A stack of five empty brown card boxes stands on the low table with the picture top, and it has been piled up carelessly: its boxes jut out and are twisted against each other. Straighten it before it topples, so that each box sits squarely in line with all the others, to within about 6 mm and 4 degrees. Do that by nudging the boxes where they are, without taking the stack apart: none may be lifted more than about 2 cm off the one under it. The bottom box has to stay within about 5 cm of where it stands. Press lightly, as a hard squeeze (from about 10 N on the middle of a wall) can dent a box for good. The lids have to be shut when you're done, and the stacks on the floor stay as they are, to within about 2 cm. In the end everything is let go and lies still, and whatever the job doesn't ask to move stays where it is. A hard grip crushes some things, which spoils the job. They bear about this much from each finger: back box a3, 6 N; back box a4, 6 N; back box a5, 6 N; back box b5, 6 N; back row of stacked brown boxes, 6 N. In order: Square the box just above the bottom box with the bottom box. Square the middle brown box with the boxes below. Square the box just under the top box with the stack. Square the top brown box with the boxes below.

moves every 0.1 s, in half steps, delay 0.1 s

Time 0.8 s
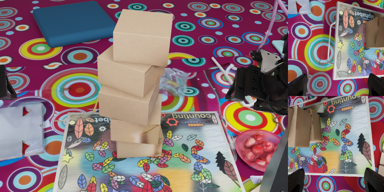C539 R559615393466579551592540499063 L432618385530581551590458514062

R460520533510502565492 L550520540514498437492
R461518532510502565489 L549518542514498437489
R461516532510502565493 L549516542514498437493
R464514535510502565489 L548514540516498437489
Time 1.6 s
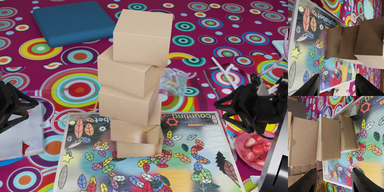C539 R551629401433549555555583494035 L445631394564549559551415515034

R476504532513502565492 L543500542519500439492
R483492525513500548495 L535486533518504455500
R484488524514498543492 L531480532519504459493
R486482522515498541493 L526474530520504464493
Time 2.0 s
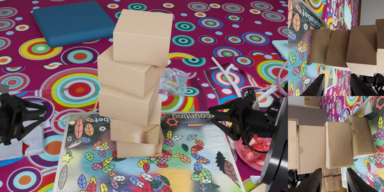C539 R549633404426530559533594493024 L449635399571530564528405513024

R484492518512496541500 L531488523517504463500
R487490513509496530500 L525484515513506473500
R487480513512494524492 L521476513514506478493
R487474510514492520492 L520472512517506480493
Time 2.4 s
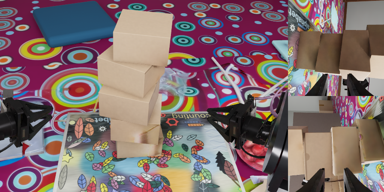C539 R548635407424517563517598493018 L452636402574517566513401510017

R484486504511492520495 L521486507513506482500
R484492504510494521500 L523496506509504480500
R483490503511494520500 L520490506510504482500
R484488501511494517500 L520488506512504483500
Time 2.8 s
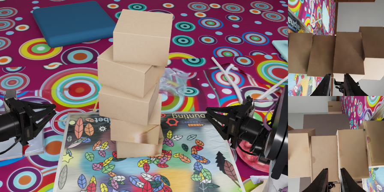C539 R547637408423508563505600493013 L454637404575508565504400508014

R487478498513494510500 L514486503510502487500
R490474496513494504500 L511484500510502493500
R490478493511494500500 L507484499509502497500
R490490493506494500500 L506492497
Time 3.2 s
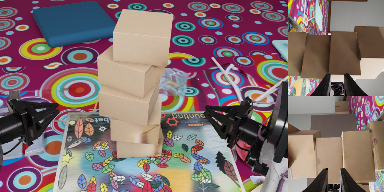C539 R547635409423502563500600497013 L455636405576502565499400505014

R490498493503494500500 L506498497
R490500493503494500500 L506502497
R490502493 L506504497
R494504494 L506504497
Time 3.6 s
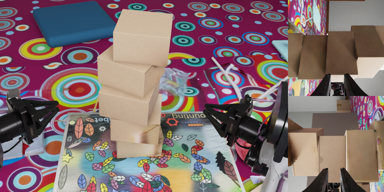C539 R546634409421501562500600499013 L456635405576501565499400503014

R497502497 L503504497
L501502499
hold
hold
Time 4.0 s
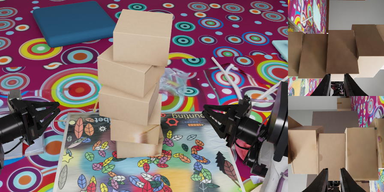C539 R546634408421501561501600499013 L456635405576501565498400503014

R489516511500494500500 L520514517500510500500
R476528524500488500500 L538528533500522500500
R466538536500484500500 L553534549500532500500
R464530543504482499500 L559528552504536501500
R470520541509484497500 L553518546507534502500
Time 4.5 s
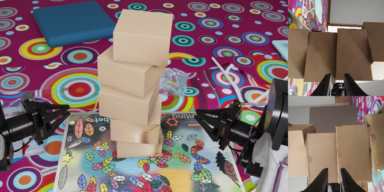C539 R540642412416502554499600495013 L463643411584502554498400507014

R468518539509484497500 L555520542507534502500
R468518536507484499500 L550524537504534501500
R471518534507484499500 L548524535503532500500
R478514527506488497500 L536518526501526501500
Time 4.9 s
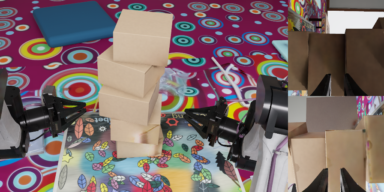C539 R534647418411501546500600497013 L472647418592501540499400504014

R483508522504490499500 L529516519500522500500
R486504520504492499500 L525512515500518500500
R487508518503492500500 L524512513500516500500
R488508514501494499500 L521510510497514500500
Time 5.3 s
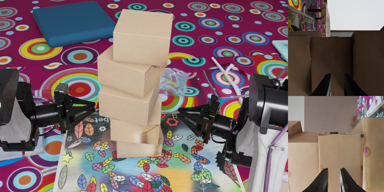C539 R531648420409501542500600498013 L477649421595501531500400503014

R490506513 L517508509497512500500
R491502514504496499500 L514506512497512500500
R491504514503496500500 L513508510497510500500
R493506515503494500500 L514508512497510500500
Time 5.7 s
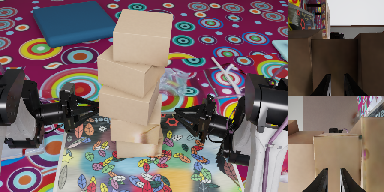C539 R529650421408501539500600498013 L479650423596500526500400502014

R494504511 L513508507497510500500
R497498511 L508504506497508500500
R500494508 L503504503496504499500
R501494507
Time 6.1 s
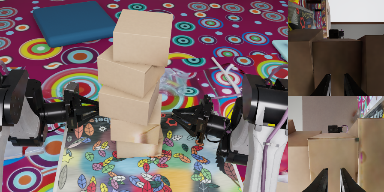C539 R528651422407501537500600498013 L481651423597500524500400503014

R501496507
R501496507
R501496507 L499496504
R501498504 L500496503
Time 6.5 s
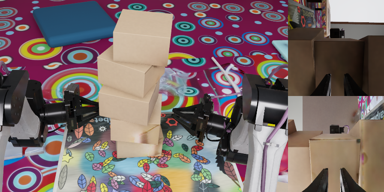C539 R528650422407501537500600499013 L481651423597500523499400504014

hold
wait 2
R482500495499496499500 L517502495500506500500
R466500491500492500500 L531502489500508500500
R458500488500488500500 L538500485501510501500
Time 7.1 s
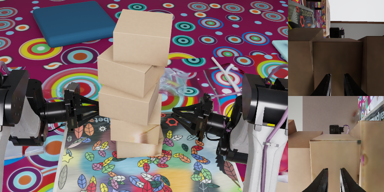C539 R526650422406501535500600499013 L482651423598500521499400504014

R462498490500490500500 L538500485501510501500
R473498493500494500500 L530500488501508501500
R480500494500496500500 L523498492
R483500497 L518496493501504501500
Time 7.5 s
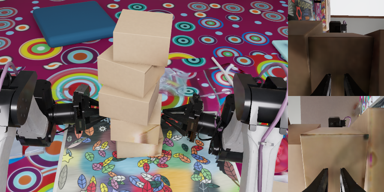C539 R520650420405501530500600499013 L488652421599500516500400505014

R487498498500498500500 L514496495
R490500498 L510494496
R493500498 L510494496
R493498498 L510494496
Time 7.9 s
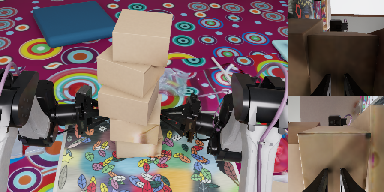C539 R519650420404501529500600499013 L489652420599501515500400505014

R493498498 L510492496
R493496498 L510490496
R494494500 L507486496
R497490500 L506484497
R500490500 L503482500
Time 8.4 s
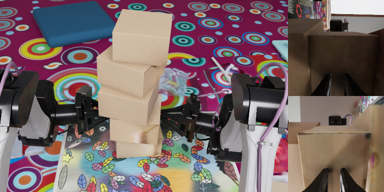C539 R519650420404501529500600499013 L489653420599501515500400505013

R501488501 L500480500
R501488501 L501480501
R501488501 L501480501
R501488501 L501478501
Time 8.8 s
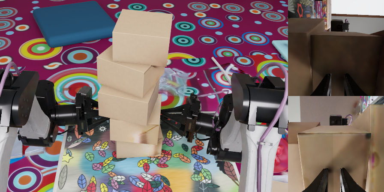C539 R519650420404501529500600499013 L489653420599501515500400507013

R501488501 L501478501
R501490501 L500476500
R501490501 L500478500
R501490501 L501478499506500500500
